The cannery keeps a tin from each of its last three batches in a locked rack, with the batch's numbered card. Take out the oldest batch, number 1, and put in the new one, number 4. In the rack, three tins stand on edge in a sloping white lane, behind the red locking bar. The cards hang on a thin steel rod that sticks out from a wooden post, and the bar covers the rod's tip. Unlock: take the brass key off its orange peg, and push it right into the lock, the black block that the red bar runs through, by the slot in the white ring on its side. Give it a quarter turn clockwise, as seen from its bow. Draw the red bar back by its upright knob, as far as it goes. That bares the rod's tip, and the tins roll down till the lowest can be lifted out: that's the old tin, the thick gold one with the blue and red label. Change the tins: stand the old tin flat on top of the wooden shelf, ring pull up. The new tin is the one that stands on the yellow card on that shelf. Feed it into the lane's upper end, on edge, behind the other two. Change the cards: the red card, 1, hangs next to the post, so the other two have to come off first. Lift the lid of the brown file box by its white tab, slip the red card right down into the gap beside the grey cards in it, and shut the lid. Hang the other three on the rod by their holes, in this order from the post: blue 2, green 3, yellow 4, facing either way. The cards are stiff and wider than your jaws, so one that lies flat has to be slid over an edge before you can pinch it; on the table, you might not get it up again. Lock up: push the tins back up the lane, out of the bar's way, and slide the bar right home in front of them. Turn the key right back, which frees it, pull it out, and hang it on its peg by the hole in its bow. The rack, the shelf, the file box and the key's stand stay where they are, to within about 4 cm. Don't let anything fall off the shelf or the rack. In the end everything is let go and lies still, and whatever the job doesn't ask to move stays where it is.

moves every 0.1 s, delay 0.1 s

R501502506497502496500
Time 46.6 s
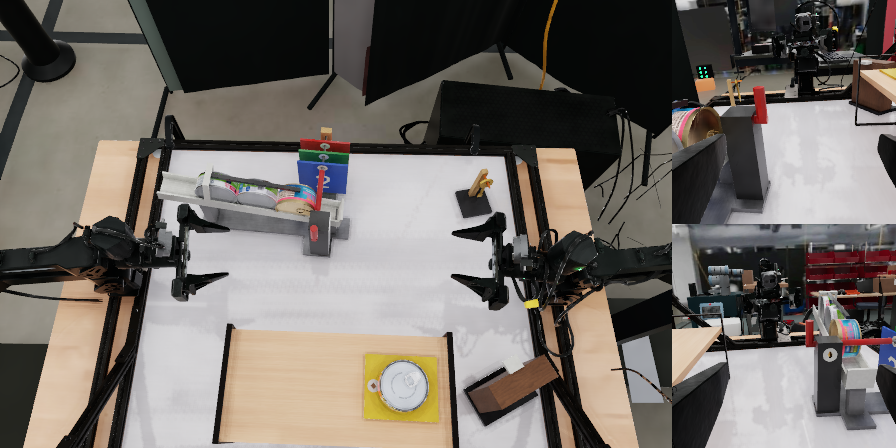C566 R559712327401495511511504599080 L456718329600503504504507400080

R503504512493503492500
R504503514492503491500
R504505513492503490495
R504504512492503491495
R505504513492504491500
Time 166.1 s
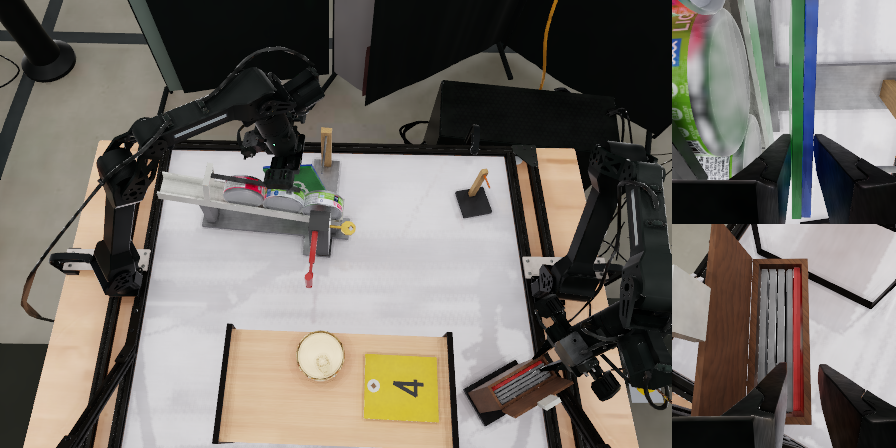C566 R596723280452583473454502589016 L487725377523597494512503599010

L513503497
L513502498500499499491
L512502498
L510502498500499498491
L510502498
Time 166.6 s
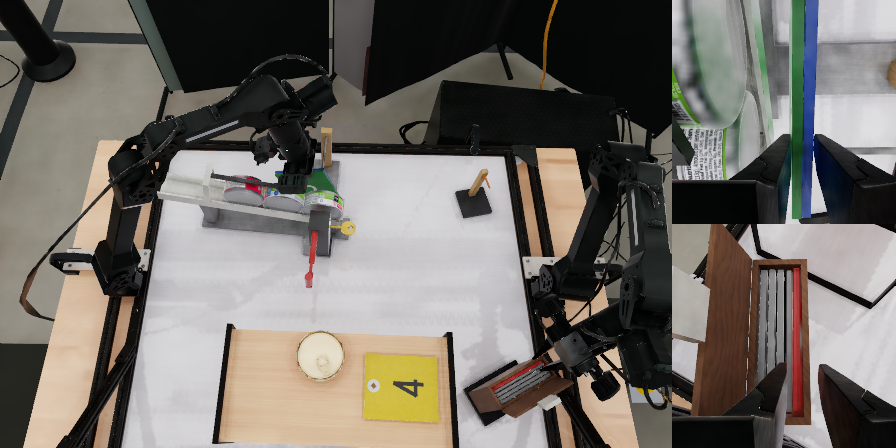C566 R596723280452583473454502589016 L493727376525597495511502599010

L506502499
L506501499500499499491
L507501499
L507501500
L507501500501499499491
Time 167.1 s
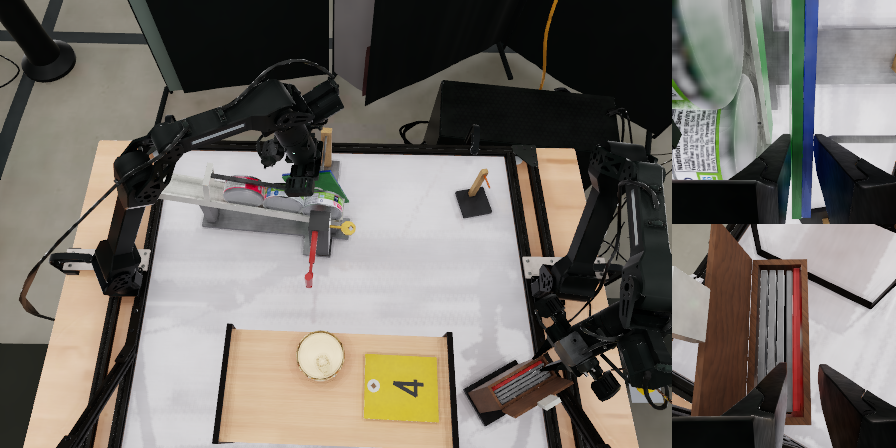C566 R596723280452583473454502589016 L497728375526596496510502600010

L506501500
L505501500
L505501499500500499491
L505500500
L505501499
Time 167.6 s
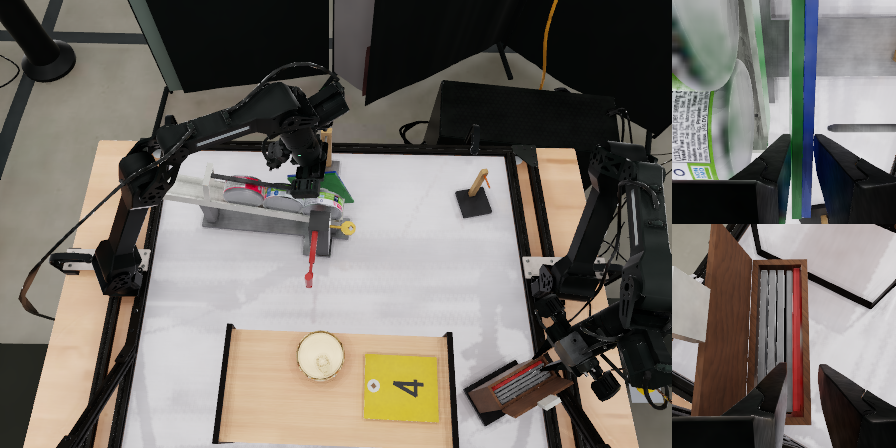C566 R596723280452583473454502589016 L499729375527596497509500600010

L505500499500499499491
L504500500
L504500500
L505501500500500499491
L505501500
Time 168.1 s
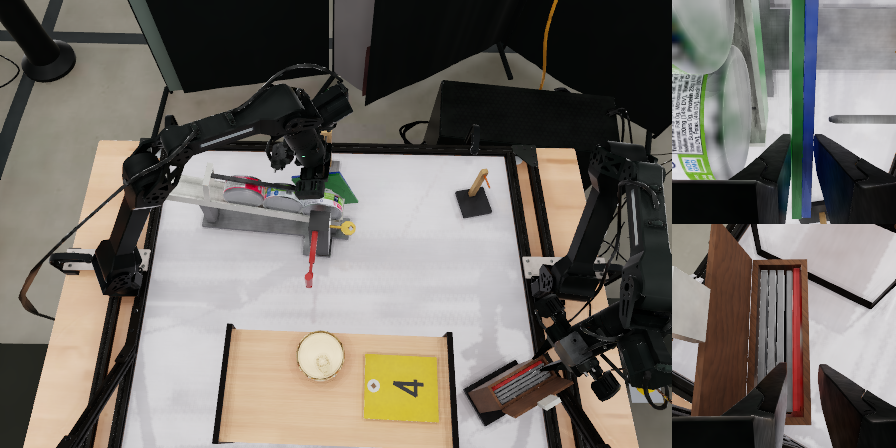C566 R596723280452583473454502589016 L501730375528596497508500600010

L505500500500499499491
L504500500
hold
hold
hold
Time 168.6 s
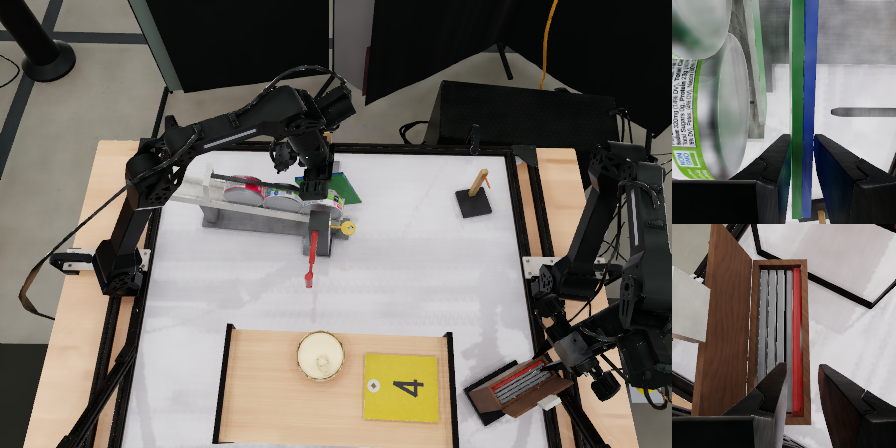C566 R596723280452583473454502589016 L503730375529596498507500600010

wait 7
L500499501
L501498502
L500499504
L500499505
L500500504
L501500503
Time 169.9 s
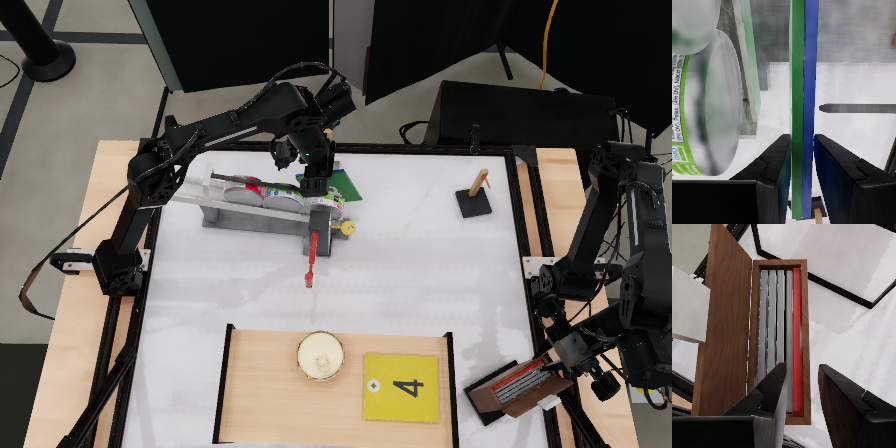C566 R596723280452583473454502589016 L503729377529596498507500600010

L501500503
L501500504
L500499505
L500500504
L500500504
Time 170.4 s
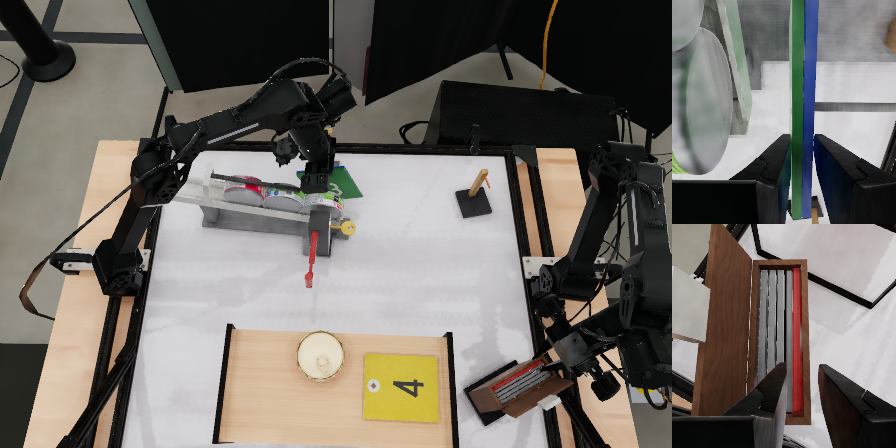C566 R596723280452583473454502589016 L503729379529596498507500600010

L500500504
L500500504
L500500503
L500500504
L500499505
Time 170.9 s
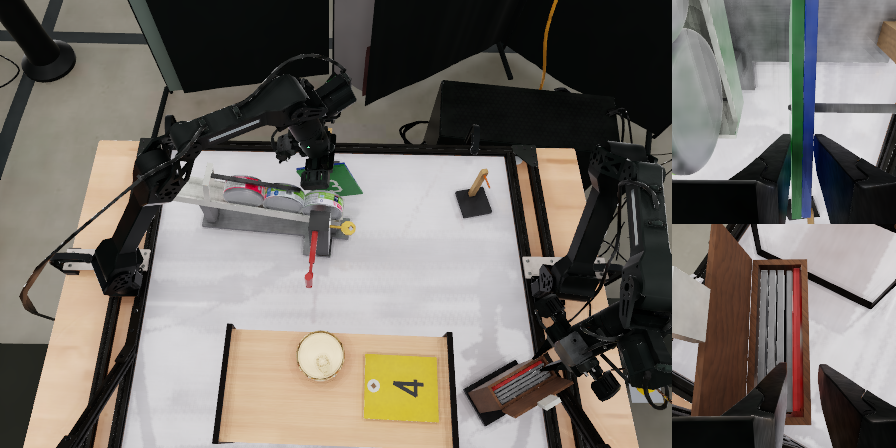C566 R596723280452583473454502589016 L504729381529596498507500600010

L500500504
L500500503
hold
hold
hold
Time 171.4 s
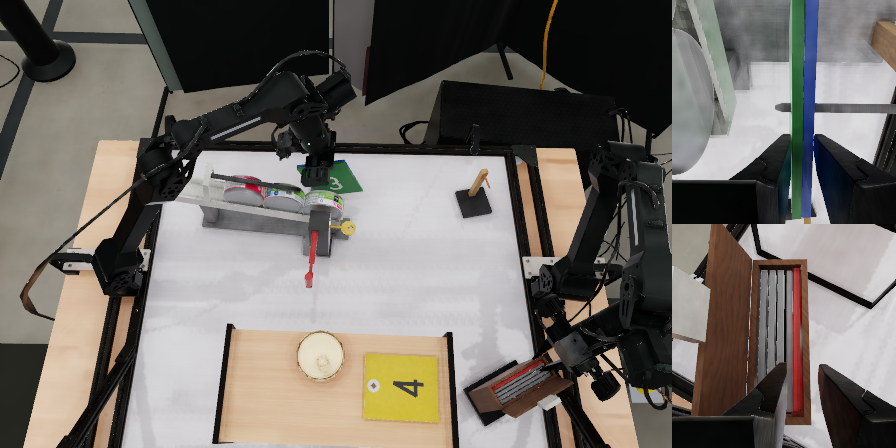C566 R596723280452583473454502589016 L504729382529596498507500600010

hold
R500494498500499502500 L501500505503500499491
R500489495500498505500 L501500511505500499491
R500486494499498506500 L501499513506500499491
R499487493499498506500 L501499514506500499491
R500488493500498506500 L501500513506500500491
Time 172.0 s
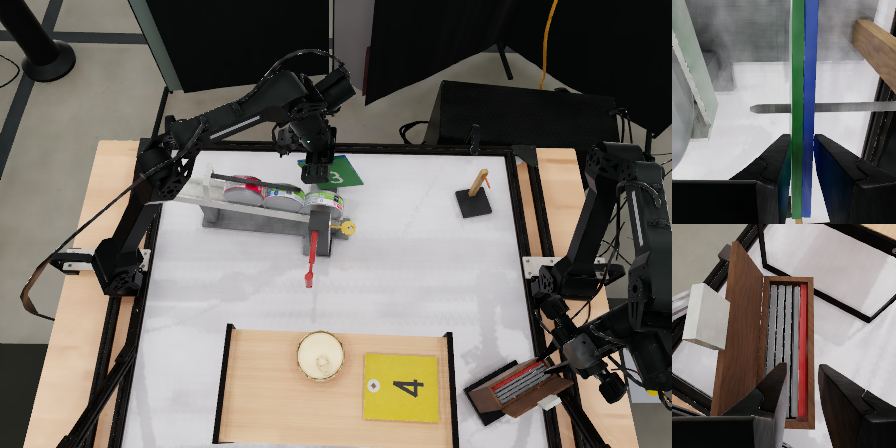C566 R596719278447580471451499587016 L504729386530595503507494600010

R500487493500498506500 L501500513506500500491
R500487492499498506505 L501500509504500500491
R500488491499498506505 L500502506
R501489491500498506500 L500502503500500500515
R501489491500498506500 L500500501500500499515
